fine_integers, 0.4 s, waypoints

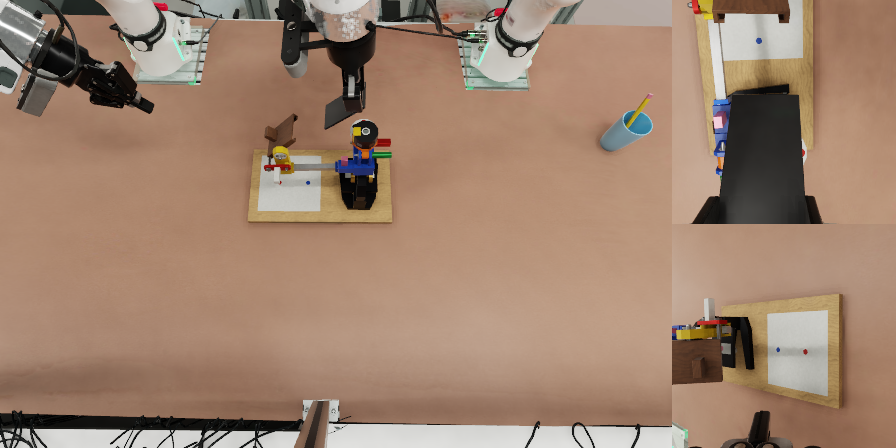R 398 -350 337, 9 67 -74, -1 -74 -67, 0. L 403 60 385, -6 13 -99, -100 4 7, 55. Camera 840 27 936, -32 0 -95, -1 100 0
39829,-35002,33700,-23995,536,-1098,0,40349,5993,38547,-21393,22290,2100,5529

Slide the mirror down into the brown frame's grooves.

39824,-35001,33693,-24003,523,-1109,0,40971,1995,38782,-20804,22569,2126,1523
